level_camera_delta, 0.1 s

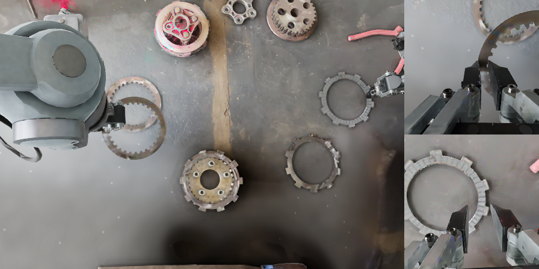R 420 666 176, 0 100 0, 99 0 14, 25. L -108 608 92, -1 100 1, 100 1 9, 11. Camera 699, 10 99 13, 100 -10 0

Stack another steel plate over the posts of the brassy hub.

R500500500500500500500 L526507481500496499489
